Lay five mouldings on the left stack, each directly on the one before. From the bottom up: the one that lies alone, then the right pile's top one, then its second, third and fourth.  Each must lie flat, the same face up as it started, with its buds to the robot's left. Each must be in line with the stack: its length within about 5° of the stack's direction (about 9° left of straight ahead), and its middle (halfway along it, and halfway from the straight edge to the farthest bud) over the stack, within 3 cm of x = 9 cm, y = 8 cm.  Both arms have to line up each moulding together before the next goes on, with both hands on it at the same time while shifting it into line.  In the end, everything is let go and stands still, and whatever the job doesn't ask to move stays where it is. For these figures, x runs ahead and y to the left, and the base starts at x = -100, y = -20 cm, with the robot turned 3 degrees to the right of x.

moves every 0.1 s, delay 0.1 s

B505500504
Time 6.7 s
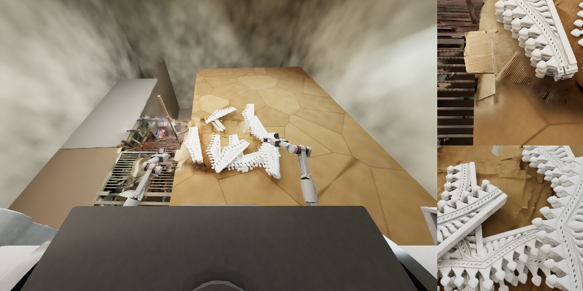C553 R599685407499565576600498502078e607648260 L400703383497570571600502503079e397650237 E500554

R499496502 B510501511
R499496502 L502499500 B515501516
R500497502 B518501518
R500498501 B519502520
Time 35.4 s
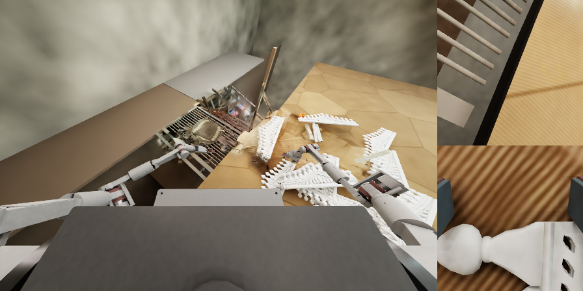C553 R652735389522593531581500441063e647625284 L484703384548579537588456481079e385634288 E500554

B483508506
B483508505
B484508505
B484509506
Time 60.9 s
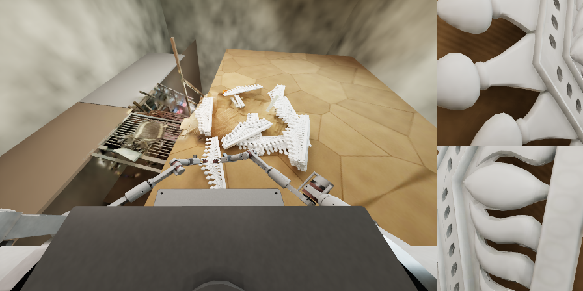C553 R496722371447579529584544533078e599640286 L470725372542580543590457493081e385644266 E500554

R498522499 L502523499
R498513499 L502514499
R501508500 L500509499
R503506500 L498506499
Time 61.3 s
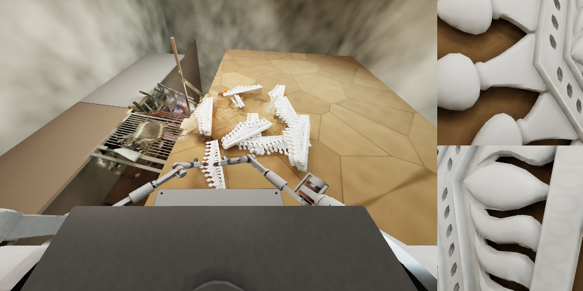C553 R496729370447580528584544533078e597641285 L470732371542580543590457493081e387645265 E500554

R506505501 L494505498
R509503501 L491504498
R509503501 L492503497
R508503500 L494502496
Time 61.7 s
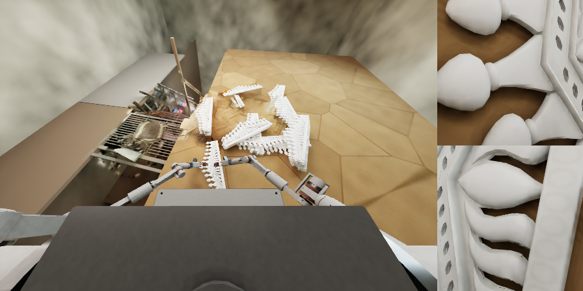C553 R499730370446579528583545533077e597641285 L468733371543579543589456493080e385644265 E500554

R502502500 L499502496
R497503500 L503502497
R495501499 L505502499
R494500499 L506502500
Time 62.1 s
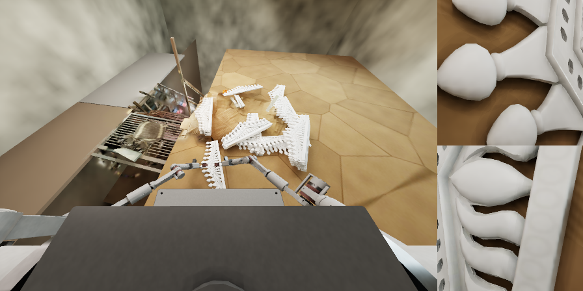C553 R498731370446579528583545533077e597641285 L469733369543579543589455493080e385645264 E500554

R492499499 L507501500
R492498499 L508500500
R494498500 L507500501
R496499499 L505501500
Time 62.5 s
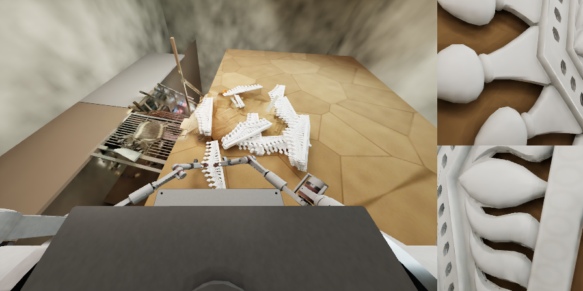C553 R497731370447580529584544533078e596641285 L471733370542580543590456493082e387645264 E500554

R497499499 L503501500
R498499500 L502501500
R498499500 L502500499
R498499500 L502500499500500500505
R497499500 L502501499
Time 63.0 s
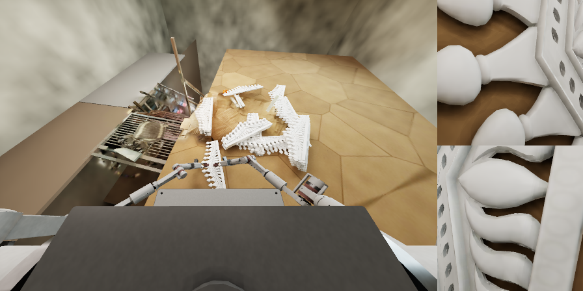C553 R497731370447580529584544533078e596641285 L471733370542580543590457493083e388645264 E500554

R497499500 L502501499
R498499499
R498499499
R498499500
R498499500
R498499499
R498499500
R498499500
R498500500
R498497500 L501498499
R498494500 L501496499
R498482500 L502483500
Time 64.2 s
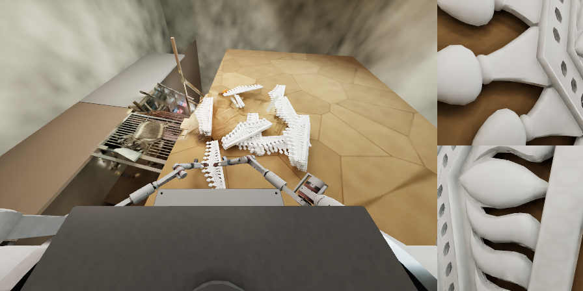C553 R496730370447580528584544533078e597641285 L470733370541580543590457493082e387645264 E500554

R498472499 L503471500
R499464501 L502464500
R499459501 L503459500
R498458502 L503457500
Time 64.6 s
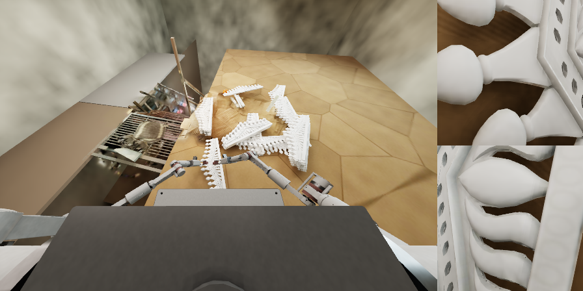C553 R496716369447580528584544533078e601640286 L470718369541581542590457494082e384644264 E500554

R498458502 L503457500
R498468501 L503468500
R498479501 L503479501
R499489501 L503490500
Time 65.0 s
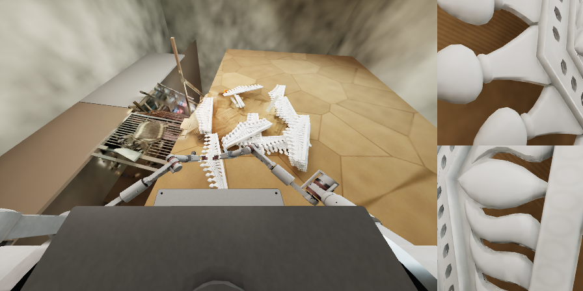C553 R496702370447580529584544532078e604638288 L470705369541581543590457493082e382643265 E500554

R499497500 L503497500
R498499500 L503500499
R498499500 L502500499
R498499500 L502500499
R498499499 L502500499
R498499499 L503500499
R498499500 L503500499
R498499500 L502500500
L502500500
L503500499
L503499499
L502500499
L502500499 B505501500
L503500500 B509503500
R498499500 L503500500 B514505499
